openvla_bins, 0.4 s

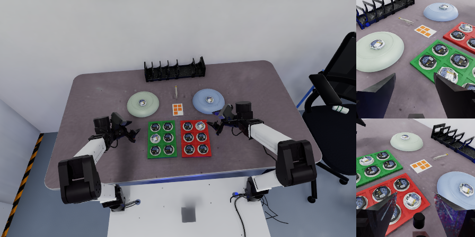R 164 -2 946, -71 -11 70, 52 -75 41, 61. L -220 41 957, 54 -24 81, 75 57 -33, 62. Camera 919, -1 -55 -83

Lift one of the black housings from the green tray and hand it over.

88 122 144 116 119 76 176 157 119 148 113 144 180 177
